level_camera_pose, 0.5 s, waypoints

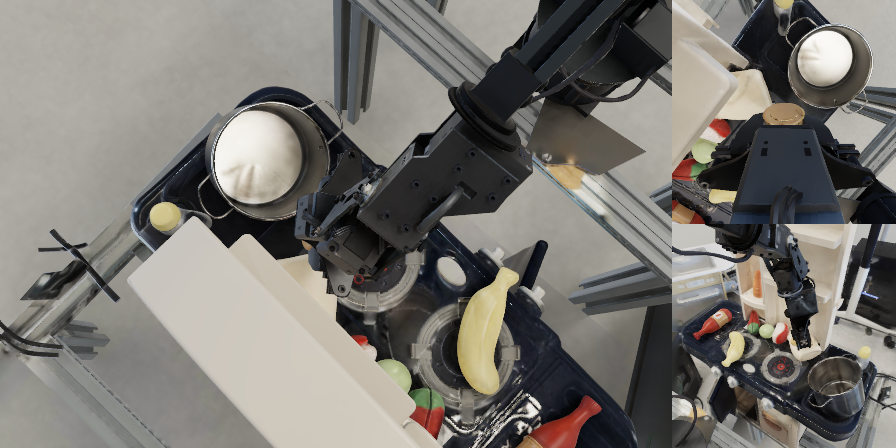R -4 649 92, -22 97 10, 10 -8 99, 31. Camera 751, 0 99 14, 100 0 0
R499662273478597510510492599031

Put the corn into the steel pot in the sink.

R491663283471593524564500577000
